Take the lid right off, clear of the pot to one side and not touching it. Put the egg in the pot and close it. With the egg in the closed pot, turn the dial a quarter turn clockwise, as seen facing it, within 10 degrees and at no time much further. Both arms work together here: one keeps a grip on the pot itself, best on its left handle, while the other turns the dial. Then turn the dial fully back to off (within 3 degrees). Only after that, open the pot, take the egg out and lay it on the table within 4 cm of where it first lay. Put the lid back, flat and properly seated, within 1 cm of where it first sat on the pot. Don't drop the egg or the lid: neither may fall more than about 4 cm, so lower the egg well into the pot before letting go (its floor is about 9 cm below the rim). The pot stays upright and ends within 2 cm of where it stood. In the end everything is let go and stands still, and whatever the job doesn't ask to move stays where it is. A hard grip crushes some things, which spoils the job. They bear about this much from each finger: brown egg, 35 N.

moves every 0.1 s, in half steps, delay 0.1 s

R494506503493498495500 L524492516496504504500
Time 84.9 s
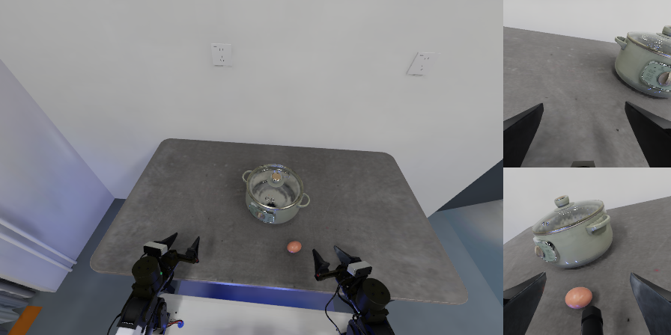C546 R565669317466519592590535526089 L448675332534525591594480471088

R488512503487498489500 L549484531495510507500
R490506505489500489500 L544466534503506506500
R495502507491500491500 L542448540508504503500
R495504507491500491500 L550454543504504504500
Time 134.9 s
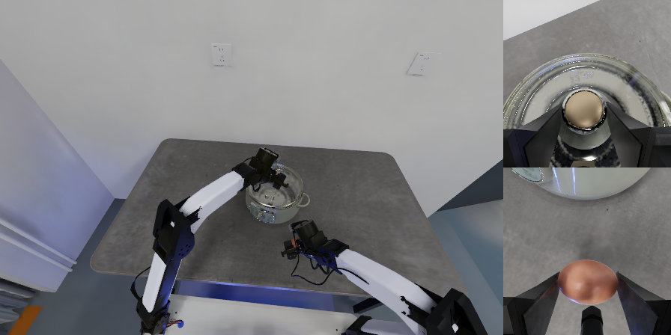C546 R546691328487587547597501525058 L531658386550567555575499434045

R497530514 L506516503
R496530519 L502522502
R499532514 L500524500
R499524514 L500522500
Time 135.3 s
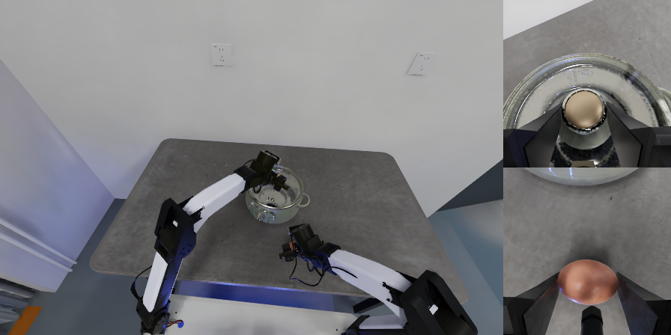C546 R546699329487587547597501524058 L532661387551566555574500432045

R499512510 L498514498
R499504506 L496514496
R500500504502500500522 L494514497
R500500502502500500522 L493514495
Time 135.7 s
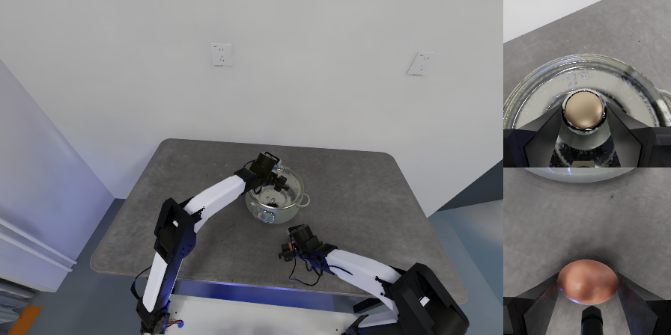C546 R546701330487587548597502523061 L532661388552564556574500432045

R500500502502500500514 L493514495
L493514495
L495514494
L495514494
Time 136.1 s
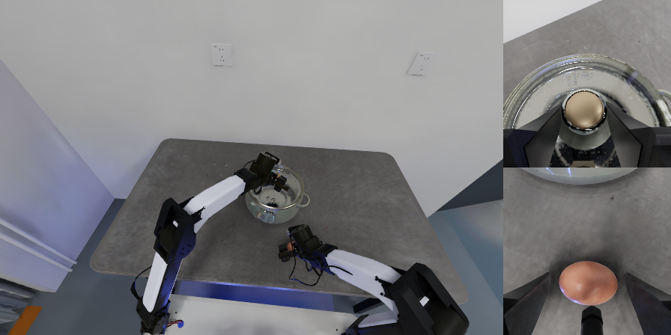C546 R545701330487587548597502523079 L532661388552564557574500432045

L495512494
R503482494 L495512494496500504527
R505462485 L495512494496500504527
R508442475 L491496489496500502518
R509434469 L484478483
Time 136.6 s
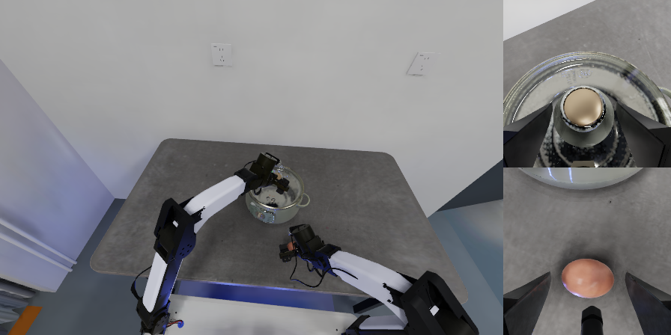C546 R546696329487586549597501524079 L532662387551565556573500432070

R509452473 L486474485
R510458475 L480458478
R509452473 L473448467
R506464483 L477452472
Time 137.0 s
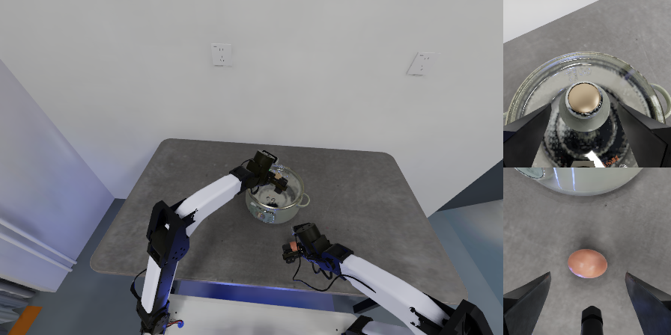C546 R547686325487586549597501524079 L529655383551566556573500432071

R505490489 L486472483
R503502494 L491492489
L491490491
L493486493
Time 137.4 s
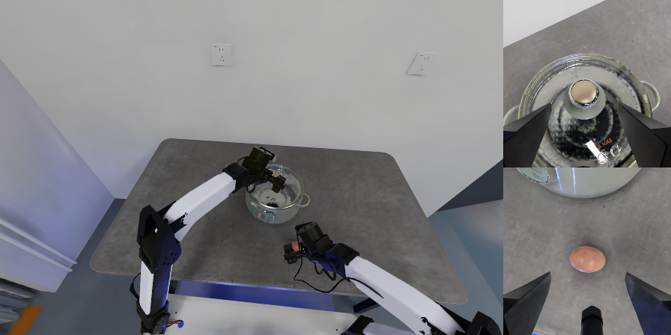C546 R547683323487586549597501524079 L526649380551566555573500432071

L493488495
L493488495
L496488496
L498492498
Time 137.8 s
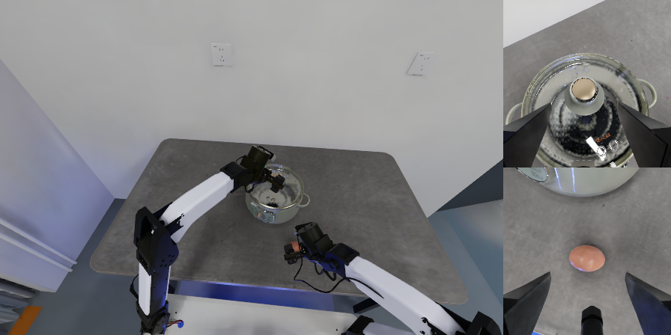C546 R547683323487587548597501524079 L525647378551566555573500432071

L498496500
hold
hold
hold
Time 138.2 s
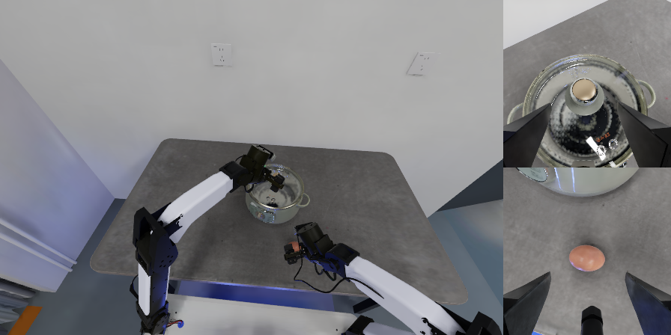C546 R548683323487587549597501523079 L525647378551566555573500432071

hold
hold
hold
hold
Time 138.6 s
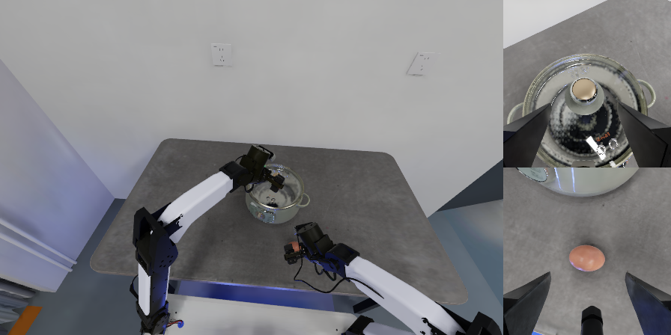C546 R548683323487587549597501523079 L525647378551566555573500432071

hold
hold
hold
hold
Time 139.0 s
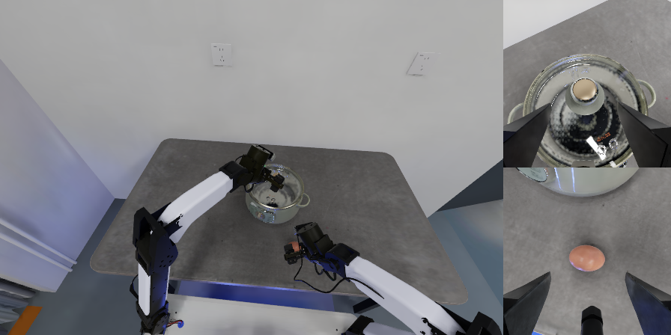C546 R548683323487587549597501523079 L524647378551566555573500432071

hold
hold
hold
hold
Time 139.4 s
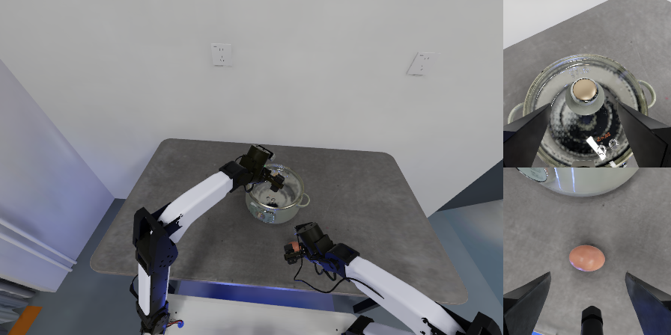C546 R548683323487587549597501523079 L524647378551566555573500432071

done
